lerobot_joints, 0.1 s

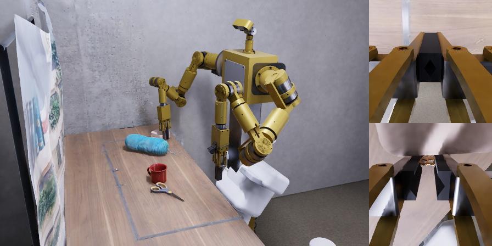R joints -79 63 101 -119 37 132 83, 326 -367 25, -4 7 -100, -86 -51 0, 14. L joints 33 48 -63 -114 -77 136 -69, 353 499 185, 1 3 -100, 2 -100 -3, 0. Camera 936 1677 907, -32 -88 -34, -94 34 0
{"right_j1.pos": -79.3, "right_j2.pos": 63.1, "right_j3.pos": 101.3, "right_j4.pos": -118.8, "right_j5.pos": 37.0, "right_j6.pos": 132.2, "right_j7.pos": 83.1, "right_grip.pos": 15, "left_j1.pos": 33.3, "left_j2.pos": 48.3, "left_j3.pos": -62.7, "left_j4.pos": -114.4, "left_j5.pos": -76.6, "left_j6.pos": 136.1, "left_j7.pos": -69.1, "left_grip.pos": 0}

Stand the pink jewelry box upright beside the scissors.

{"right_j1.pos": -79.3, "right_j2.pos": 63.1, "right_j3.pos": 101.3, "right_j4.pos": -118.8, "right_j5.pos": 37.0, "right_j6.pos": 132.2, "right_j7.pos": 83.1, "right_grip.pos": 0, "left_j1.pos": 33.3, "left_j2.pos": 48.3, "left_j3.pos": -62.7, "left_j4.pos": -114.4, "left_j5.pos": -76.6, "left_j6.pos": 136.1, "left_j7.pos": -69.1, "left_grip.pos": 0}
